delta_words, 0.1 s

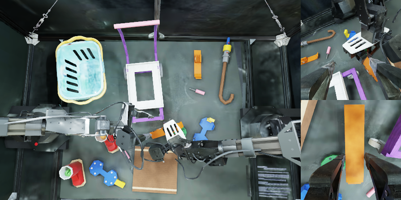R 69 808 -10, -23 94 27, -42 -34 84, 31. L -12 639 6, 90 44 0, -16 32 -93, 55. Camera 866, -1 99 15, 100 1 0

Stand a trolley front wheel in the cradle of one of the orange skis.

R right 11 up 14 away 5 tipaway 7 ccw 8 tipright 4 close 31 L left 3 up 11 near 26 tipaway 6 cw 8 tipleft 4 close 1
